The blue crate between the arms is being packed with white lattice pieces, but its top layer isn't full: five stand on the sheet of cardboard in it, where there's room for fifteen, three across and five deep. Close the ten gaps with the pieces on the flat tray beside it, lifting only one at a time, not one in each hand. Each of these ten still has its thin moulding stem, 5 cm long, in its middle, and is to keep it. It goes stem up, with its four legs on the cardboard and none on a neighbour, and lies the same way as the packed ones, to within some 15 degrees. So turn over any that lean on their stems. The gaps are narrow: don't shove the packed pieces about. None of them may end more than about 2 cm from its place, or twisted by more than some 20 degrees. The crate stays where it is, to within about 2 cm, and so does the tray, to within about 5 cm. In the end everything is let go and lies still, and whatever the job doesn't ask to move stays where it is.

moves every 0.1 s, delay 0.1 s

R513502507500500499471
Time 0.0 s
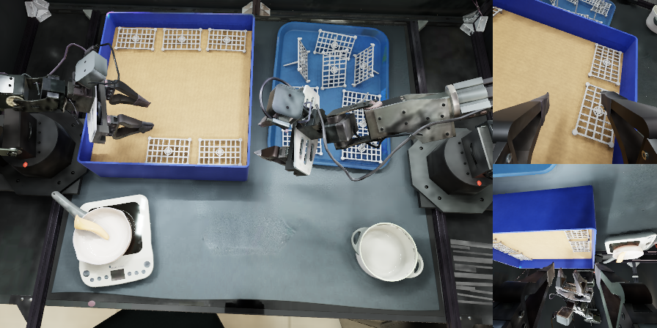C571 R504658317425565515483503402053 L451667335582556508477519595052

R526504514500499498471
R542503523499499497483
R552503528497499496500
R560505531496500494500
R563507532495501492500
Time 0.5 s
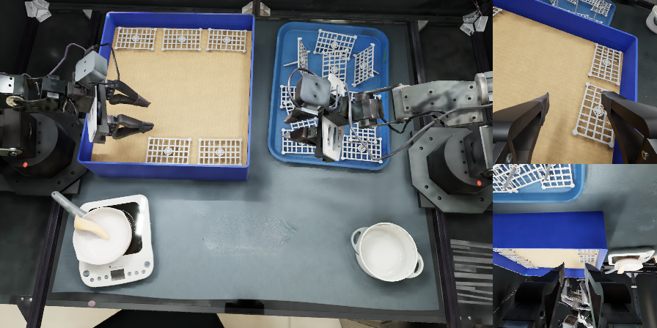C571 R526662328431572513488506401025 L451667335582556508477519595052

R565509531494501491500
R565510531494500491500
R562511529494500492500
R559512528494501493500
R552517523495501495500
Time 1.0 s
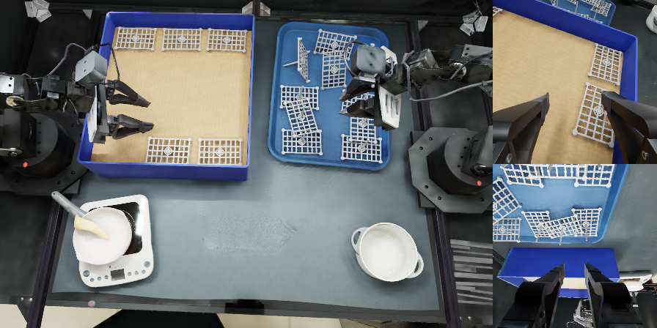C571 R552666341441580508491503400025 L451667335582556508477519595052

R546520521496501496500
R529525512496501498500
R515529505496501500500
R504521498
R500511499
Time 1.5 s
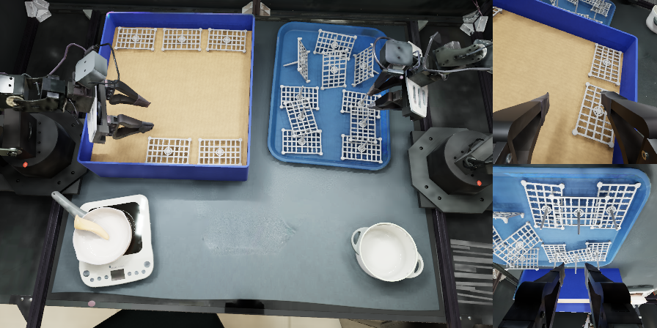C571 R564675346443582506491501400025 L451667335582556508477519595052

R499503499
R498502499
R499502499
R499503499
R499502499
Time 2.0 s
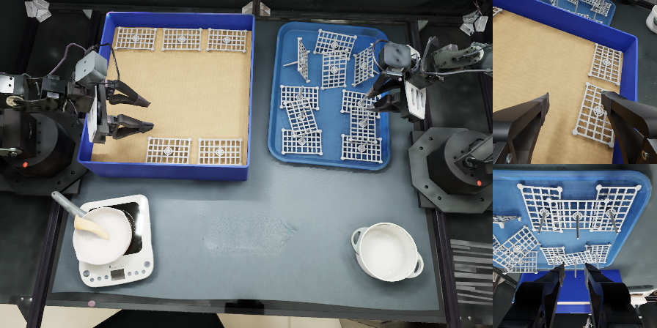C571 R564676346442582505490500400025 L451667335582556508477519595052

hold
hold
hold
R506510496
R511520492
R510529494
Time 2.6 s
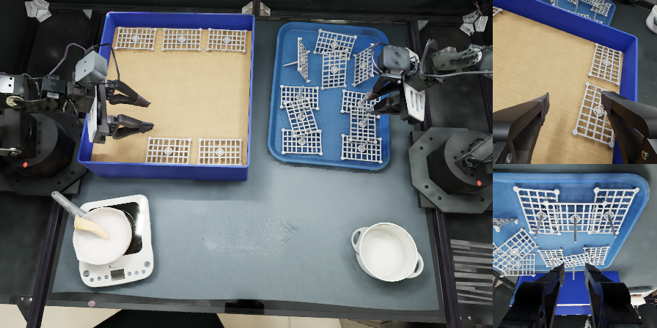C571 R566680344442582504491499400025 L451667335582556508477519595052

R506534497
R502532500
R501529500
R501517500
R501508500
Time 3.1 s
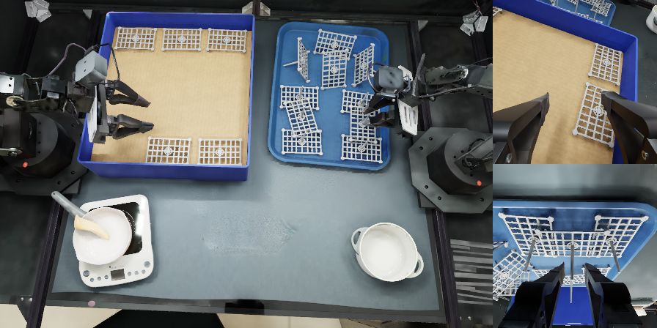C571 R567692344442581505491500400025 L451667335582556508477519595052

R501502499500501499491
R501501499500500499491
R500500499500500500494
R500500498
R500500498
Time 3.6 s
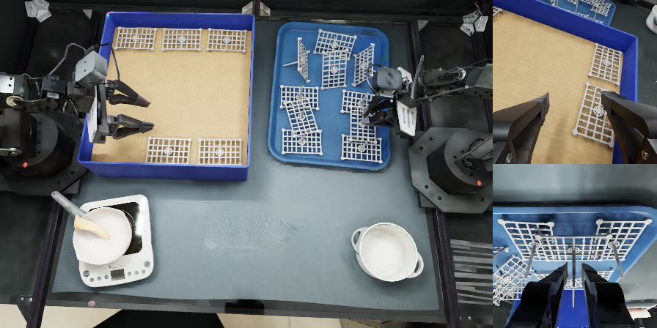C571 R567692344442582506489499401016 L451667335582556508477519595052

hold
R500500499500499500484
R500500499500499500484
R500500499500500500495
hold
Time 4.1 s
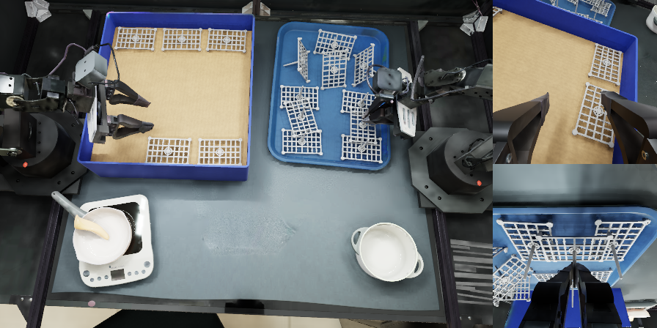C571 R567692344442582505490499400002 L451667335582556508477519595052

hold
hold
R500485500
R500470501
R491451503
R485442505502499501498
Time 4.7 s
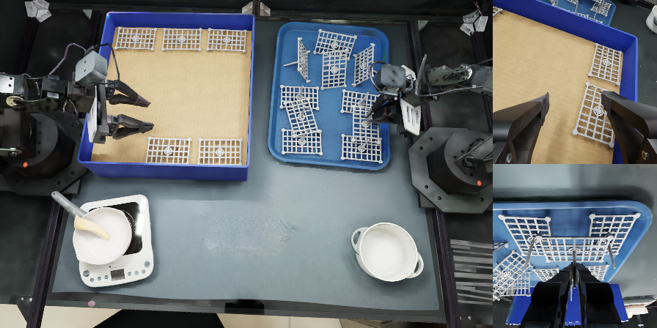C571 R566682343443582504489497401002 L451667335582556508477519595052

R466444507497498495498
R452449509492499490498
R441460509490504483498
R438468511491509479498
R436473512497516478498
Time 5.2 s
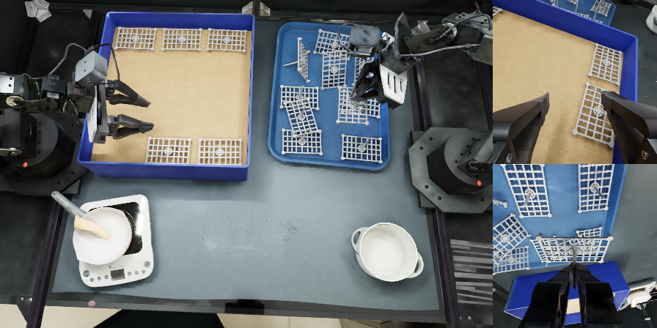C571 R548666346460591494481486403002 L451667335582556508477519595052

R436476513502522478498
R436476514509529482498
R436475514514534485498
R439474514518537492498
R441474513521538497498
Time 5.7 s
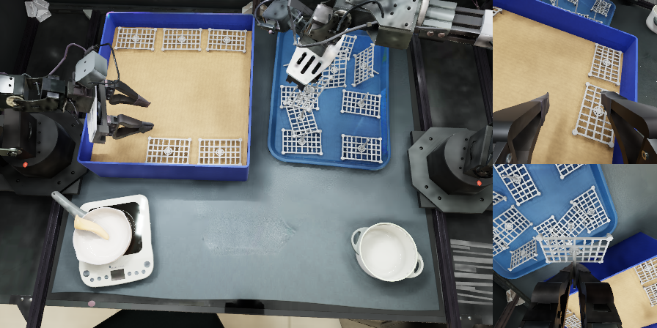C571 R522659351492599513435505424002 L451667335582556508477519595052

R443473514522538504498
R445473514523538508498
R445475514522537514498
R444477513521536518498
R446491513519532518498
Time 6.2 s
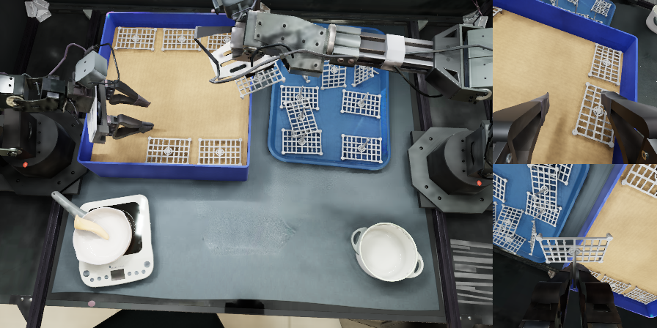C571 R496655356503588547402512483002 L451667335582556508477519595052

R449503512517529518498
R467522510511517512498
R484532507506507508498
R495530507504502506498
R500527505503501504498
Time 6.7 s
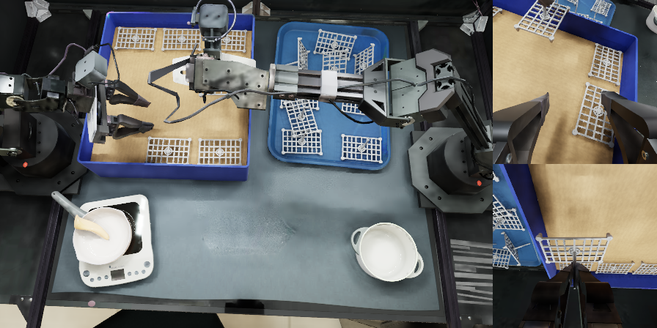C571 R486672358505583555400503504002 L451667335582556508477519595052

R500509505502500503498
R499494504502500503498
R499487505502500503498
R499486505502500503498
R499486505502500503498
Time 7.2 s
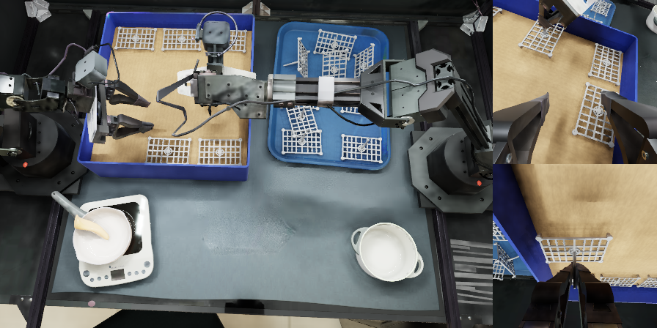C571 R486676358505583555400504503002 L451667335582556508477519595052

R498485505502501504498
R499485504502501503498
R499487503502501503498
R499488503
R499492501
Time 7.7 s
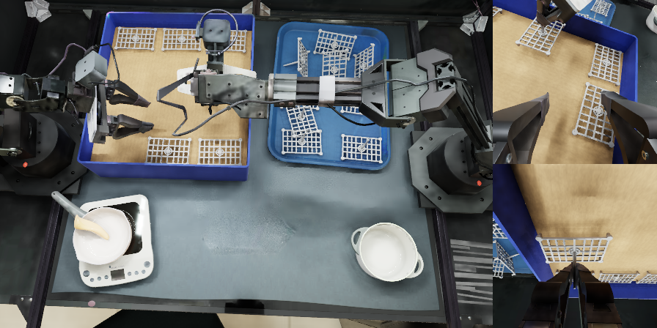C571 R486674359503582557400502503002 L451667335582556508477519595052

R500495501
R500498501
hold
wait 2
R500507500
R501514501501499501498
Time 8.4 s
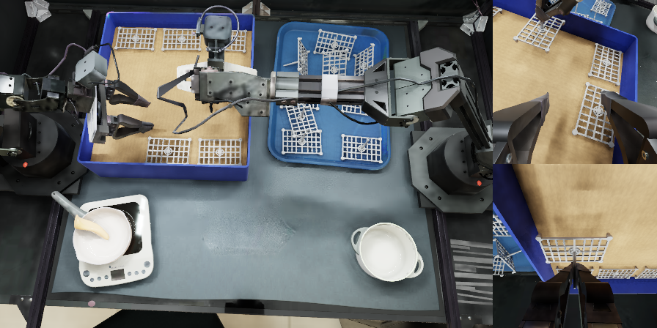C571 R485674359502582558400500504002 L451667335582556508477519595052

R501519501
R501519500
R501514500
R501509500
R502506500
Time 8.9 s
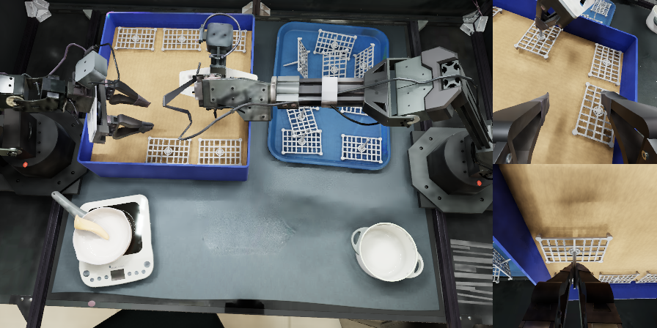C571 R485678360501581558400499503002 L451667335582556508477519595052

R502506500
R501505500
R501505500
R501504500499500499522
R501503500499500499522
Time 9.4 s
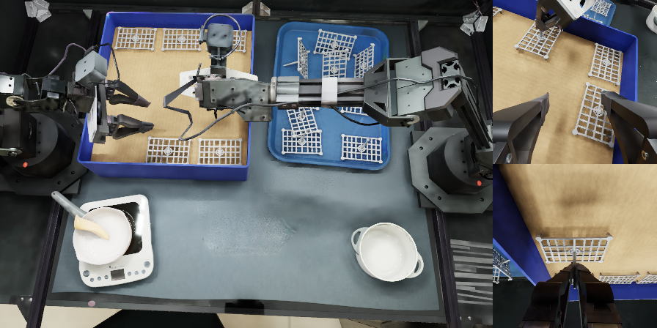C571 R486678360501581558400499503007 L451667335582556508477519595052

R501487497500500499516
R501471494
R500448491
R499430486
R513425484499500503500
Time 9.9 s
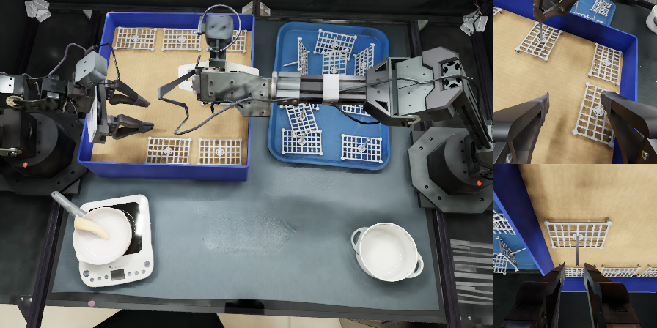C571 R487666359504581559400502504023 L451667335582556508477519595052

R526428485499501503500
R540451491
R550476497499501500500
R555499500499502500500
R558511504
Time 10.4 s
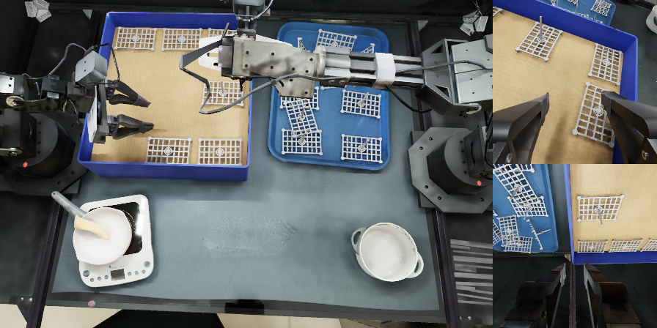C571 R504648355504581558400500507023 L451667335582556508477519595052

R563520507500503500500
R567524509500504500500
R571527510500504499500
R572529510500504499500
R573531511499504499500
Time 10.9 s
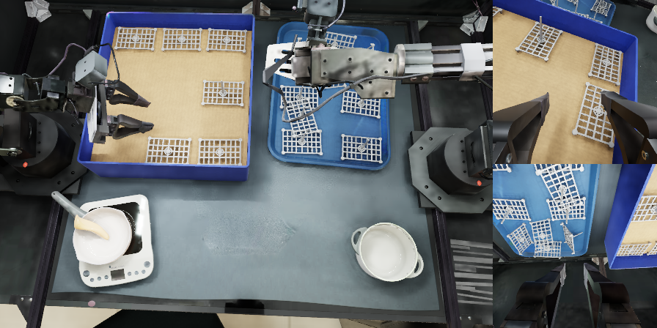C571 R537658357506582557401499512023 L451667335582556508477519595052

R574531511499504498500
R572534510500504498500
R570538509500503498500
R557544507500502498500
R546548506499502497500
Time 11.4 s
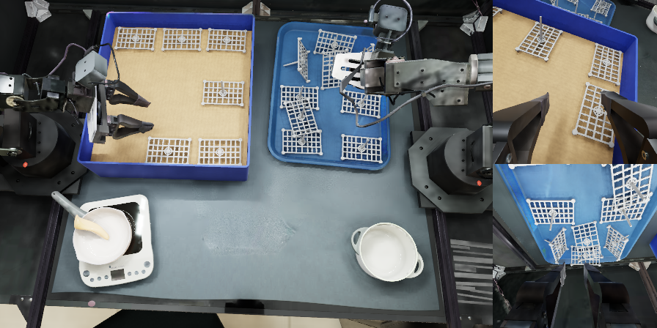C571 R564670360508582557401498517023 L451667335582556508477519595052

R527548503499501497500
R513544502499500497500
R505530500499499497500
R503518500499500496500
R504510500500501496500
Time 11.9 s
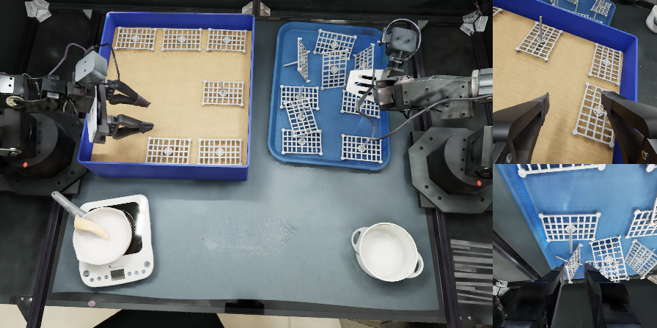C571 R569683361507582557401497517023 L451667335582556508477519595052

R504509500500501496500
R504508500499500496500
R504508500499500496500
R503506499
R502504500
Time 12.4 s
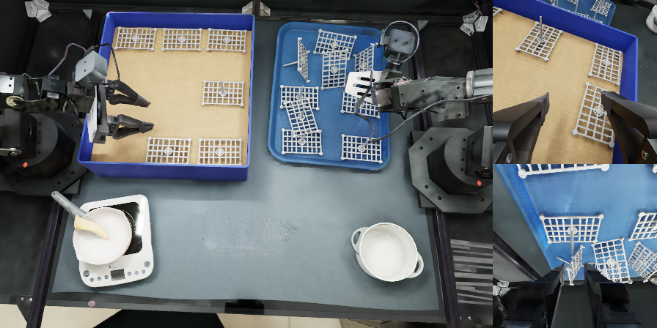C571 R570684361509582557401499517023 L451667335582556508477519595052

R501502500
hold
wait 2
R500511501
R500522501
R499526501
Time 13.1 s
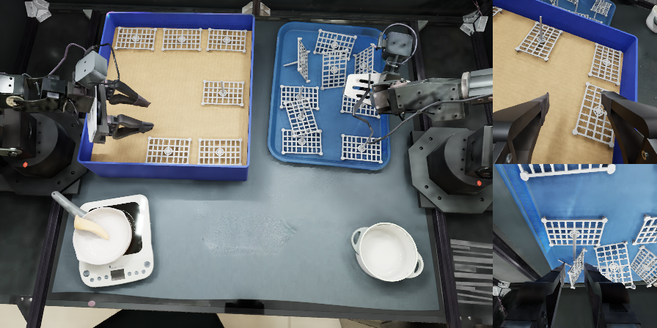C571 R570689361510582557402500517023 L451667335582556508477519595052

R499524500
R500515500
R500506500
R500501501500500500492
R499500500500500500492
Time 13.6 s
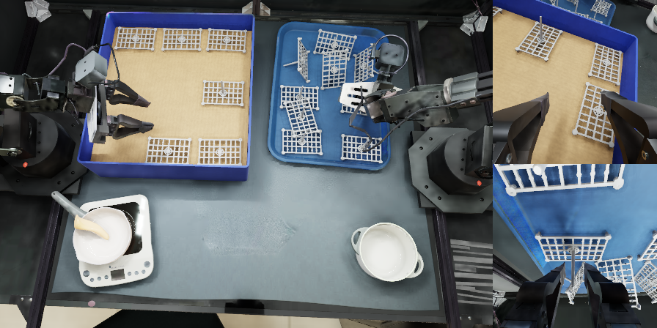C571 R570694361510582557401500517020 L451667335582556508477519595052

R500500500500500500495
hold
hold
hold
R499499500500500500484
R499499500500500500484
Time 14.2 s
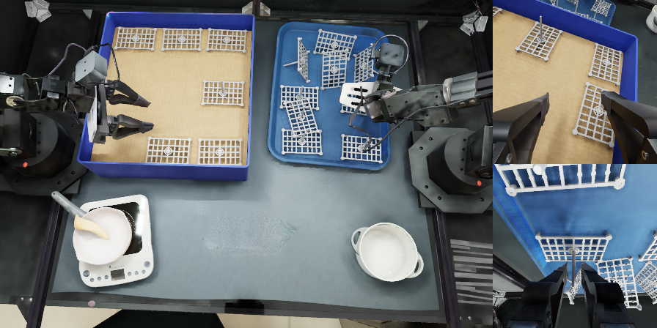C571 R570694361510582557401501517005 L451667335582556508477519595052

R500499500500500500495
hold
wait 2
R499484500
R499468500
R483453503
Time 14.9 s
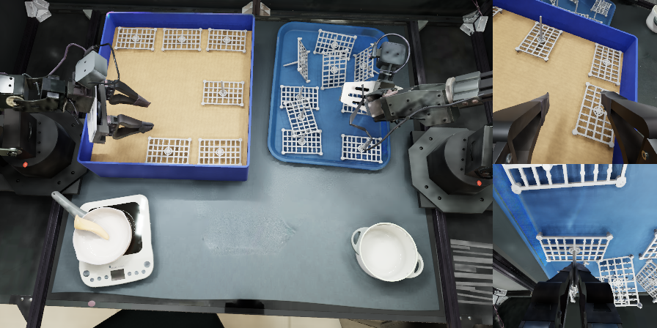C571 R571690361511582557401502517002 L451667334582556508477519595052

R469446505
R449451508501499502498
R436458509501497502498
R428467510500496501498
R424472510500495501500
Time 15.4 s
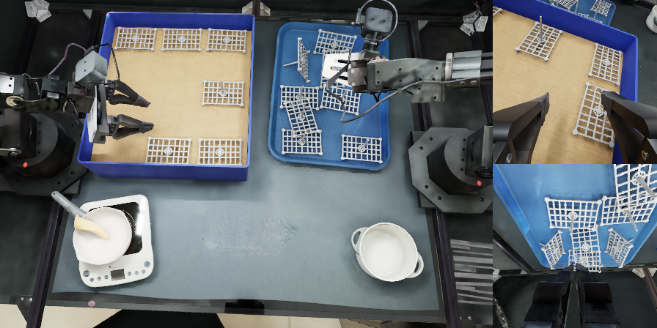C571 R551671366510582557401501515000 L451667335582556508477519595052

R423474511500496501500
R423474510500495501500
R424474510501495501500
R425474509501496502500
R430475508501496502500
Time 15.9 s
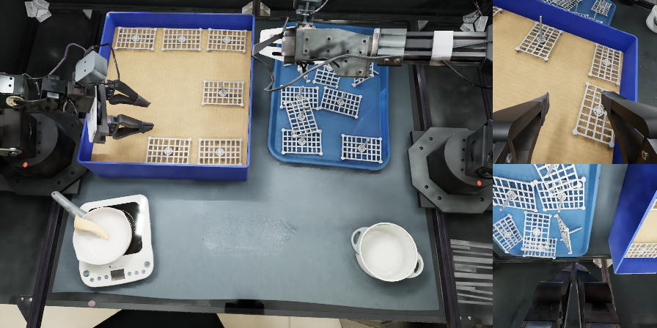C571 R519662372508582557401502510000 L451667335582556508477519595052

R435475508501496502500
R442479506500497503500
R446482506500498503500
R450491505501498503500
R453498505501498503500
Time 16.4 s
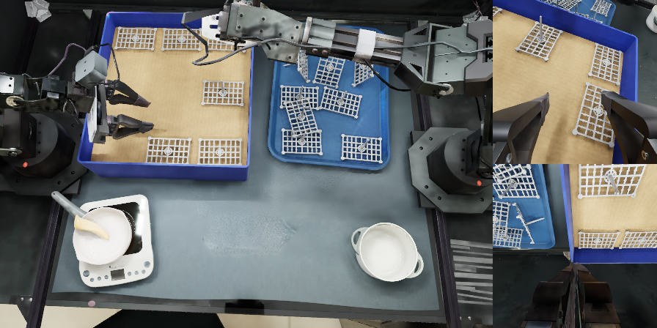C571 R495658377506582556400503507000 L451667335582556508477519595052

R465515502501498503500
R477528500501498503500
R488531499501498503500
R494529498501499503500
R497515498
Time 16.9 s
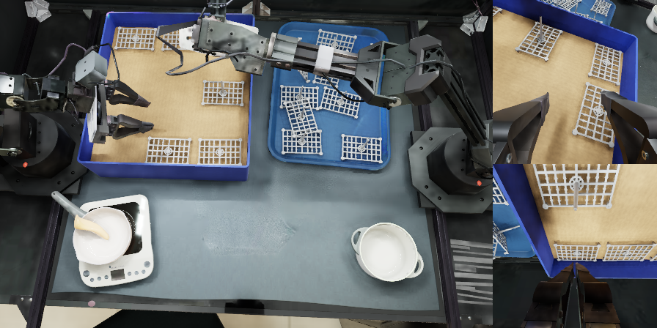C571 R487672379505583556400503506000 L451667335582556508477519595052

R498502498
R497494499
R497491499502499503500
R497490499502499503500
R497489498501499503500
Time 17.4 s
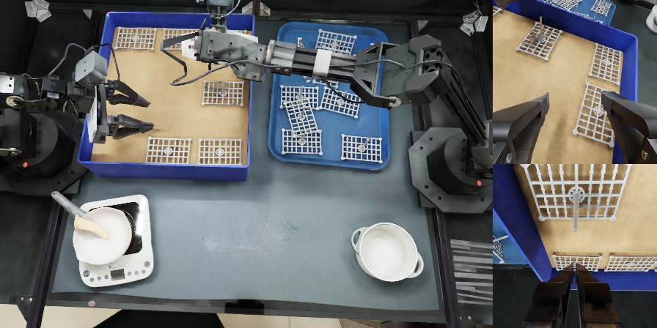C571 R487675379505582557400503505000 L451667335582556508477519595052

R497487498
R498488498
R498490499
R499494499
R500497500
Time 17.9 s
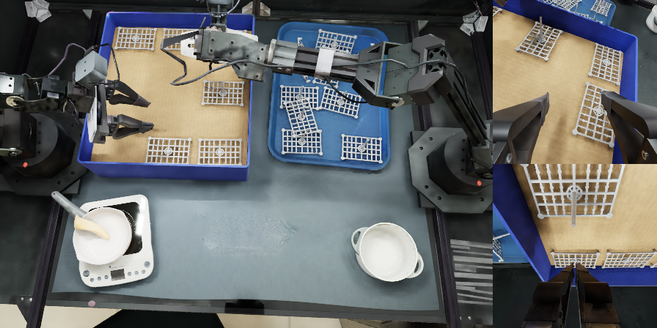C571 R486673378503582557400501505000 L451667334582556508477519595052

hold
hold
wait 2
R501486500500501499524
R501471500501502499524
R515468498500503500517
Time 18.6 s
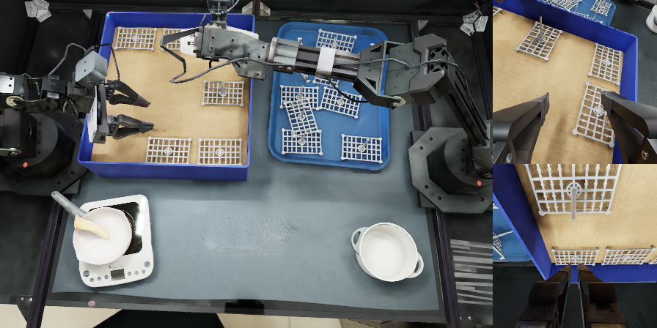C571 R487668378504582557400501506021 L451667334582556508477519595052

R528474494500503500500
R540486492500503500500
R546497491500504500500
R552509490500504499500
R557515490500505499500
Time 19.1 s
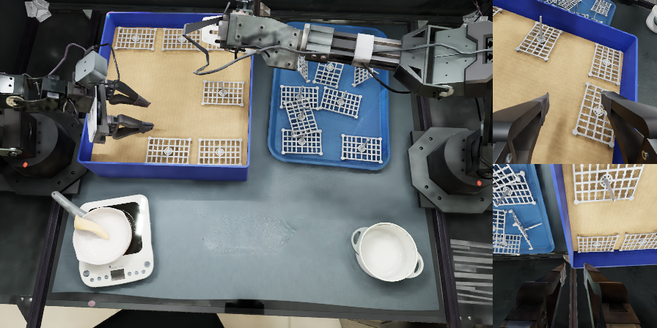C571 R506662374507582557401500513023 L451667334582556508477519595052

R562519489500506499500
R567522489500507498500
R570524489501507498500
R571526489500507497500
R570527489500506497500
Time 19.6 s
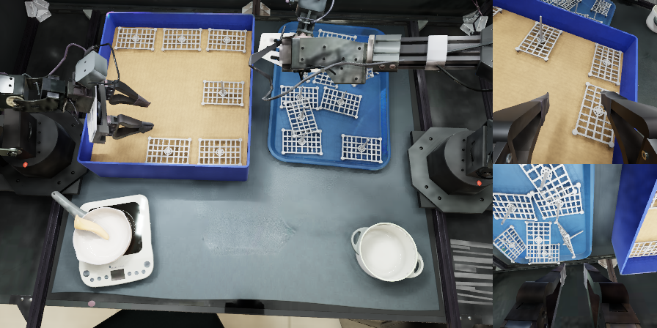C571 R535668367512582556403498523023 L451667334582556508477519595052

R571530488500505497500
R562533491500504497500
R554534492500503497500
R536538496499502496500
R521539498499501496500
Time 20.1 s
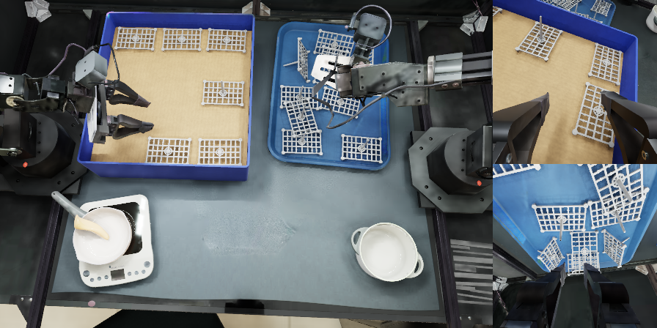C571 R555677362513582556404496528023 L451667334582556508477519595052

R511530501499501495500
R507521501499500495500
R507514502500501495500
R507512502500501495500
R506512502499501495500
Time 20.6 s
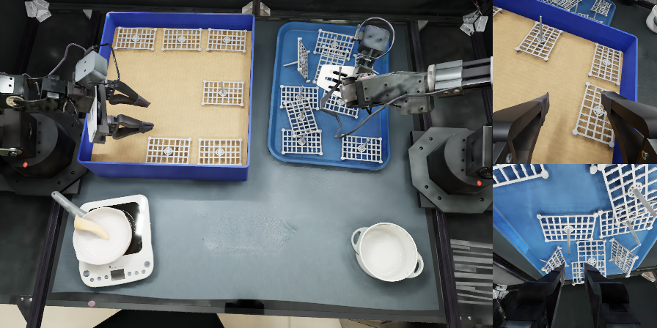C571 R556682362512582556404495527023 L451667334582556508477519595052

R506512502499501495500
R505509501499501496500
R504506500500500497500
R502503500
hold
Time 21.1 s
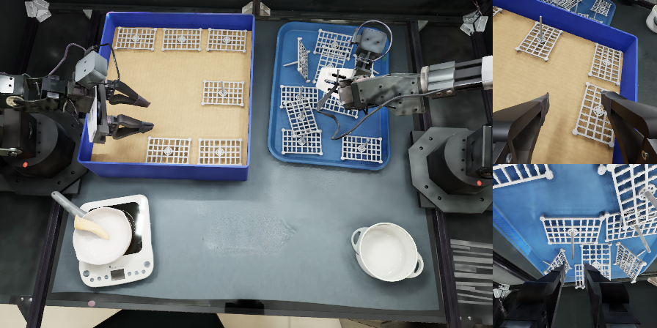C571 R557685362516581556404500528023 L451667334582556508477519595052

hold
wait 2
R500511500
R501522500
R500526500
R500524500
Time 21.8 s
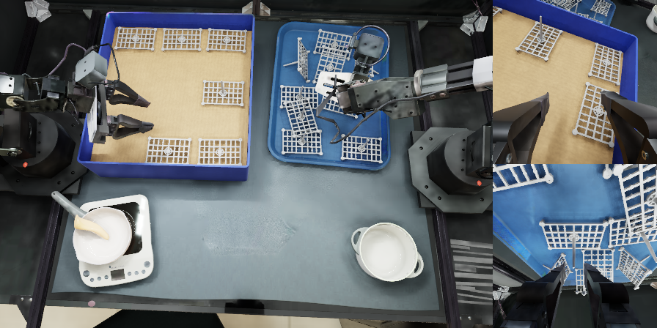C571 R558691362516581556404500528023 L451667334582556508477519595052

R500514499
R499506499
R499502499499501500493
R500501500499501501493
R499500500500501501495
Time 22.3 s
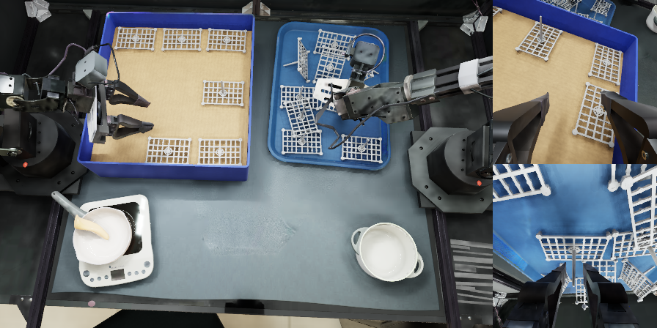C571 R558694362517581556404501528017 L451667334582556508477519595052

hold
hold
hold
R499499500500500500483
R499499500500500500483
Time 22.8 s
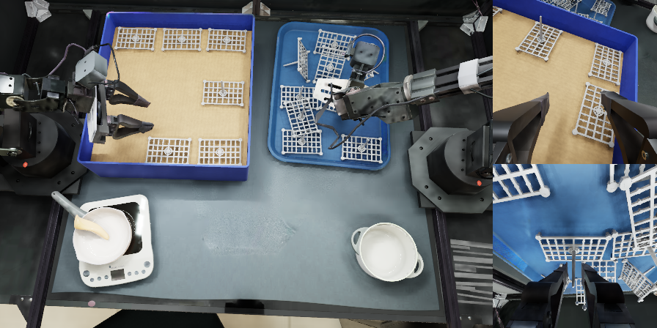C571 R558694362517581556404500528005 L451667334582556508477519595052

R499499500500500500495
hold
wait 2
R499484500
R500467500
R490448502
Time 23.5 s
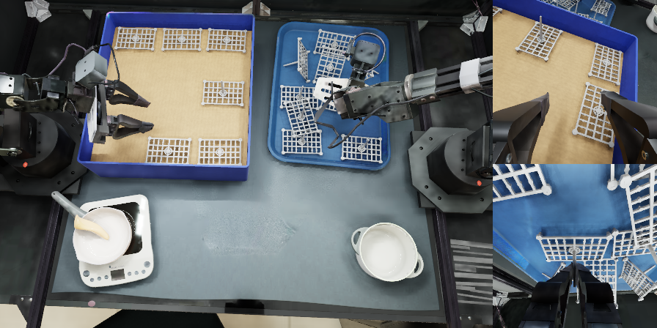C571 R558690362518581555404502528002 L451667334582556508477519595052

R480438504500498502498
R461442507500496502498
R445448510500495502498
R433460512500494501498
R428469513500493501498
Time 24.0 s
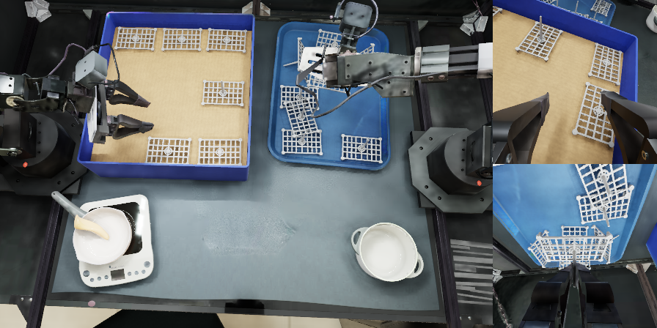C571 R538667367513582556402501522002 L451667334582556508477519595052

R425474513500492501498
R424474513501491501498
R427476512501492501498
R431476511501493502498
R437480509500494502498
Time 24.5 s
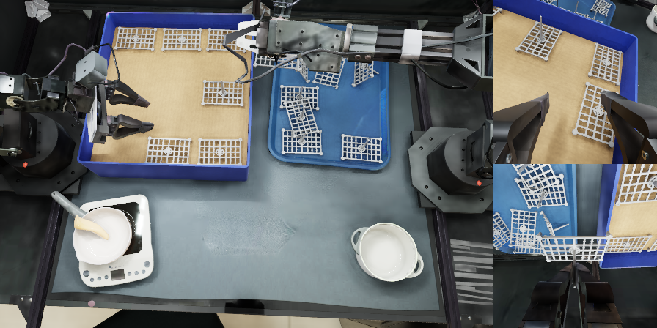C571 R510659374509582557401502512002 L451667334582556508477519595052

R442482507500494502498
R447491506501495502498
R451497506501496503498
R464515504501497503498
R476531501501498503498
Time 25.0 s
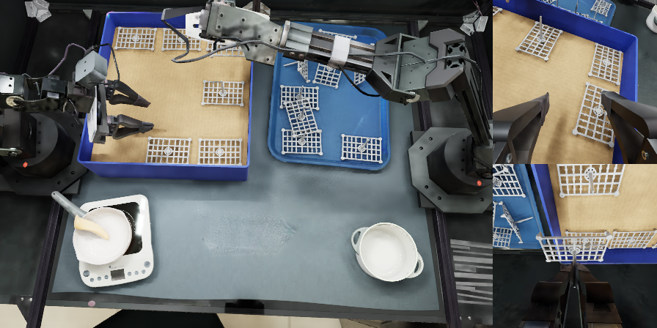C571 R488663378506582557400503506002 L451667334582556508477519595052

R487533499501498503498
R495531498
R498516498
R498502498
R498493499
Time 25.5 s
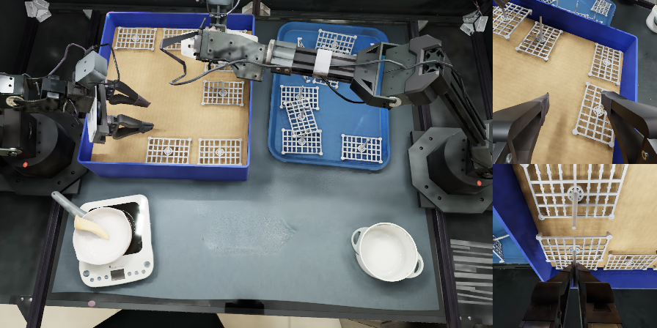C571 R487675378505582556400502505002 L451667334582556508477519595052

R498491498
R498490498
R498490498
R498490499
R499490499
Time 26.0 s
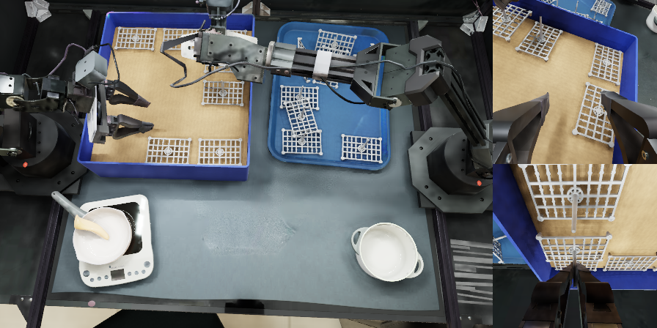C571 R486674378504582557400502505002 L451667334582556508477519595052

R500493500
R500495500
R500498500
hold
hold
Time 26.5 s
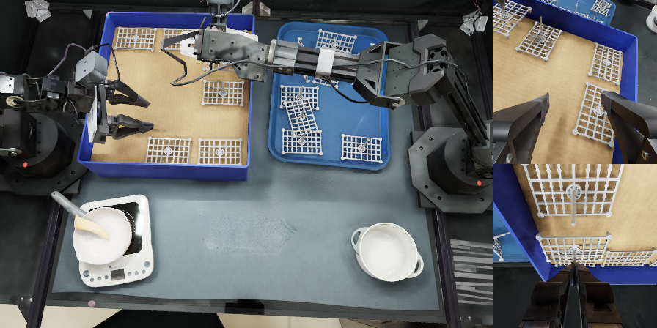C571 R486673378503582558400501505002 L451667334582556508477519595052

R500507500
R500514500
R500519500
R500520500
R500515500
R501511500
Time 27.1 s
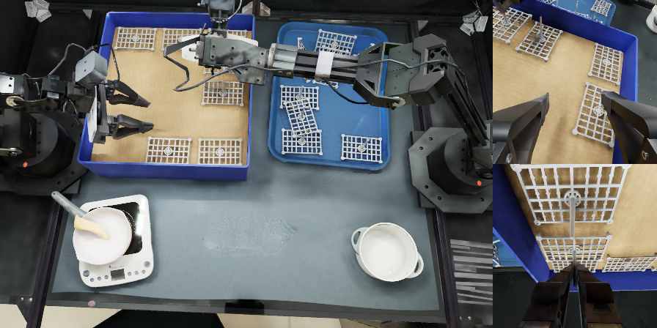C571 R486677378502582558400499505002 L451667334582556508477519595052

R501509500
R501508500
R501507500
R501507500
R501506500500500499522
R500504500500500500522
